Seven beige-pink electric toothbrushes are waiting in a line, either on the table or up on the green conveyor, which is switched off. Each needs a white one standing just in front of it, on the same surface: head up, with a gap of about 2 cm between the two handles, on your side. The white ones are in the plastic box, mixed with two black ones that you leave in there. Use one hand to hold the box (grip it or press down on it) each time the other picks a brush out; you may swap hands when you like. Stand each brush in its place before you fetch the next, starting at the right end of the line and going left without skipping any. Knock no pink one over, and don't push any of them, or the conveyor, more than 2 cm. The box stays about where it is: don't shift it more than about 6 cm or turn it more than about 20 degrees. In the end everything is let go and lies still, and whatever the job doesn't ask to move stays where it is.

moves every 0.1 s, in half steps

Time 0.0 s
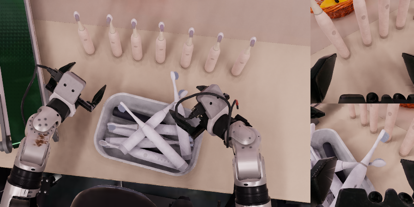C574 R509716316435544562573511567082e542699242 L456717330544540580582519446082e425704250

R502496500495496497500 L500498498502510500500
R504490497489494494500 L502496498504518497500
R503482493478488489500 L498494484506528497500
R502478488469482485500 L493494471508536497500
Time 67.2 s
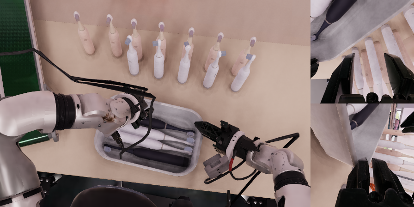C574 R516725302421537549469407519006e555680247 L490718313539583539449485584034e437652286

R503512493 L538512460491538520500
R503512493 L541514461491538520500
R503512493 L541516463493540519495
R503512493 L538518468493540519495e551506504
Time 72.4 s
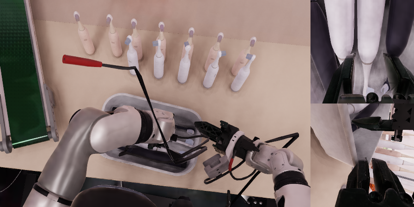C574 R515725302421536549469407519006e555680247 L498740298504600506525493596032e470660283

R503512493 L449510508505492530500
R503512493 L449510508504492526500
R505512493 L450510506502492524500
R505512493 L452510505502492524500
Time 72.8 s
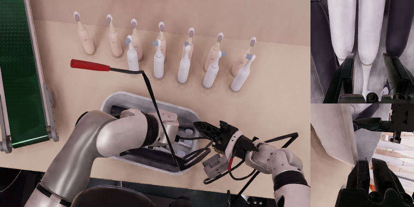C574 R515725302420536548469407519006e555680247 L496740299497600509526492596032e472660282

R507512495 L456510503501492522468
R507512495495502497500 L456510503501492518468
R507512495495502497500 L477508495497496507478
R507512495497502496500 L481508495497496507478
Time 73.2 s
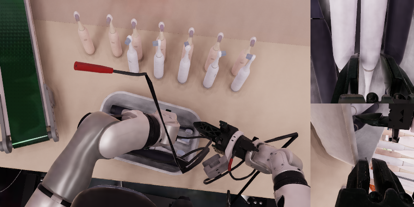C574 R515725302420536548469407519005e555680247 L492740300490599511524492597022e473660282

R507512495497502496500 L481508495497496507478
R507512495495502497500 L483508495497496507490
R507514493495502495500 L485506494497498505490
R507514493495502495500 L485506494497498505490
R507512495495502495500 L485506494497498505490
R507514493495502497500 L485506496497498505490
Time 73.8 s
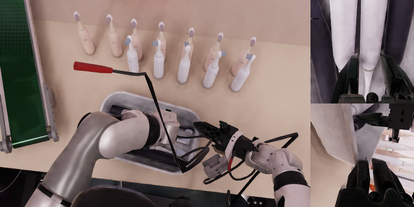C574 R515725302420536549469407519005e555680247 L492740300490599510524492597022e473660282

R507514493495502497500 L485506494497498505490
R507512493495502497500 L485506494497496505490
R507514493495502497500 L485506494497496505490
R507514493495502497500 L485506496
R507514493495502497500 L485506496
R507514493495502497500 L487506496
R507514493495502497500 L487506494
R507514493495502497500 L487506494
R507514493495502497500 L485500494
R507514493495502495500 L485492492
R507514493495502495500 L484478490
R507514493495502495500 L488466490
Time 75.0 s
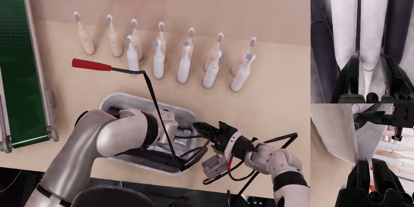C574 R515725301420536548469407519005e555680247 L490739299489599509524494597022e472658282

R509512495495502497500 L487454494
R510510496 L486446498
R507510495 L484440502504498499490
R506508497 L482436503
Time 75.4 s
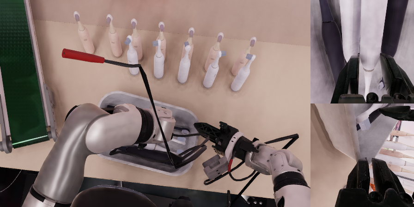C574 R515726301421538549468407520006e555681247 L489730298490599508523494597022e469650282

R504506497 L480434503505492491490
R504504497 L479432507506488485490
R504506497 L479432509506482475490
R504506497 L480434513510482472490
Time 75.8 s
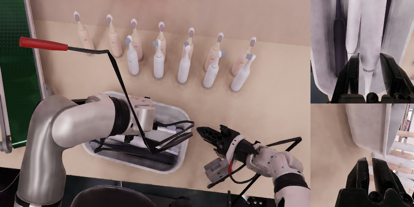C574 R518731299424545547462411524007e555681246 L482718300496599510511490599022e458640282

R493480507505500509500 L494438511510484462490
R490472514507500509500 L500440514512484460490
R492478511507500507500 L497444521514484461490
R493484509505500505500 L498444525514484461490
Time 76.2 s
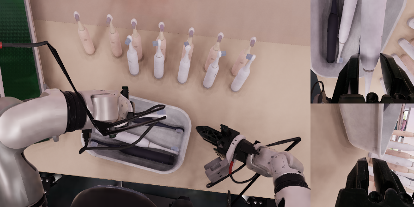C574 R517729300423542548465409522007e555681246 L478709303515597517494484599022e442635280

R497492507 L494450529516484461490e420502480
R499496504 L491454536516482461490e422510480
L494458541520484462490
L497460545520484462490
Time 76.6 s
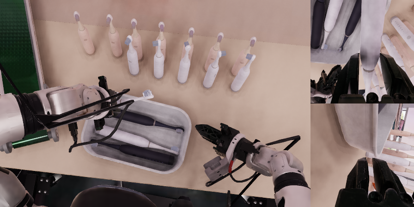C574 R516728301422540548466408521007e555681247 L473703309532591526476481595022e428637276

L495468545522484462490
L491474548522482462490
L494480550522484462490
L496480551524484462490
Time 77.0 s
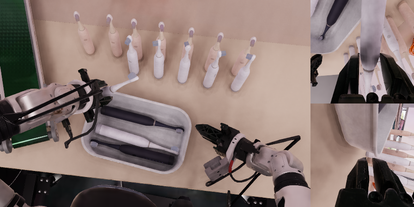C574 R517728301422540548466408521007e555681247 L469703315545581538459481589022e419642272

L496484555526482462490
L495484557528480461490
L497488557528482459490
L496488555530482459490
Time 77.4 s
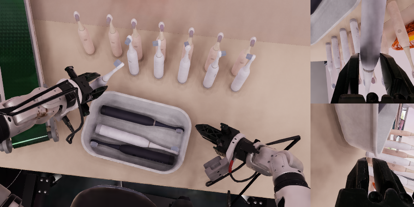C574 R517728301422540548466408521007e555681247 L465707322553567552443483580022e415649271

L500490555532480459490
L500490553532480457490
L502490550534480456490
L505486546534482456490
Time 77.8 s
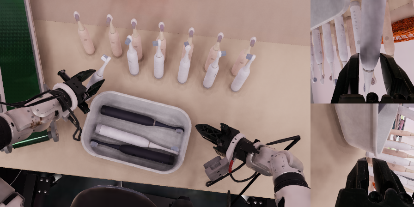C574 R517728301422540548466408522007e555681247 L462713328557550566429488570022e414657273

L510472539529488467490
L509468535528488469490
L507474531526486470490
L506482527523486468490
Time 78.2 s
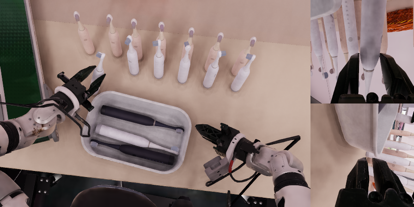C574 R517728301422540548466408522007e555681247 L462714332558533575423492563023e416665275

L506478523519490479490
L503482518515492481490
L502490516513490482490
L502494516513490478490
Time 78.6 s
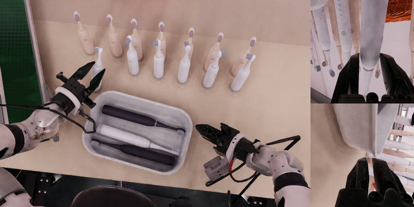C574 R517728301422540548466408522007e555681247 L462713334556520580419496558022e417670276

L506498511509492482490
L505504507506494487490
L500500500500500500490
R496500499 L500500500500500500490
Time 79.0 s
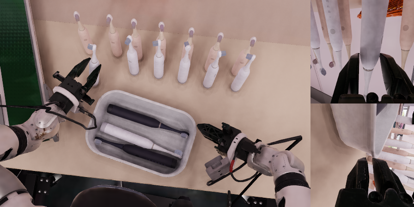C574 R517728301423541549466409522007e555680247 L459713336553516583416496554023e418673276

R493500497 L508508489494506503490
L511502494
L511502494
L510492496
L512486496499504496490
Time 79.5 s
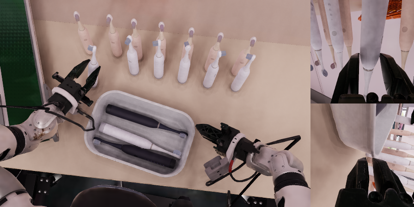C574 R517728301422540548466408521007e555681247 L459714335554518582417496555022e417672276

L519480503502510488490
L522474513507512481490
L519474517507508483490
L521474519507506483490
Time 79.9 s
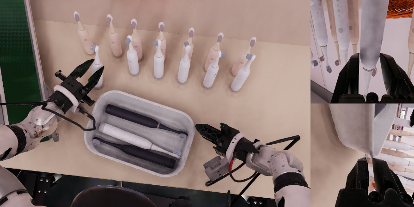C574 R516728301422540548466408521007e555681247 L462713335560516578421500561022e418673276

L523476519507506483490
L521478519509506482490
L523480517508506485490
L518484513506504487490
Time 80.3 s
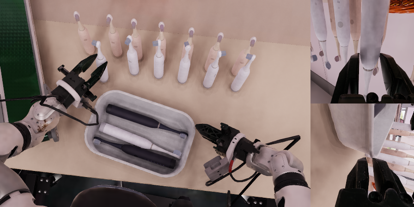C574 R516727301422540549466408521007e555681247 L464712338564509577423503564022e420676277

L520486511504504487490
L522488511504506487490
L522490509502504490490
L515492506503502491490
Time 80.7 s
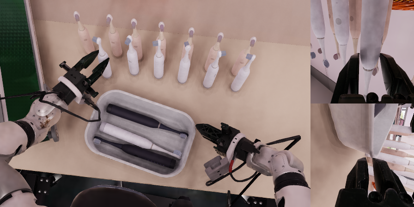C574 R517727301422540549466408521007e555681247 L465711340565506576424505565022e421678277

L514492502501502494490
L514492500501502494490
L516494500499502494490
L514494500501502494490
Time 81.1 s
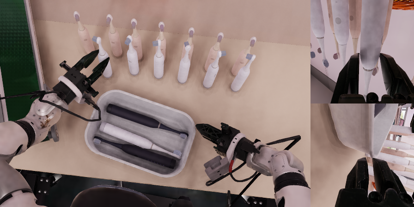C574 R517727301422540549466408521007e555681247 L465711340565505576424505565022e421678277

L514494500
L512494500
L512494500
L510494498
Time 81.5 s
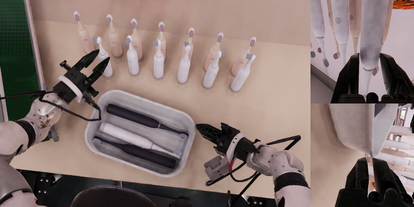C574 R517727301422540549466408521007e555681247 L465710340565505576424505565022e422678277

L510496498
L512496498
L510496498
L508498499
L508498499
L508498497
L508498497
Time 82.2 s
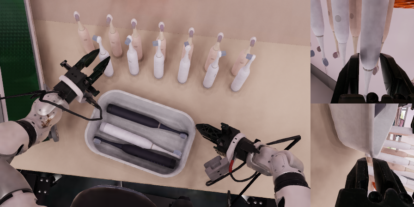C574 R517728301422540549466408521007e555681247 L465710340565504576424506565022e422678277

L508500497
L508500497
L508500497
L508500497
L508500497
L508500497
L510498500500510498490
L512496502500518500490
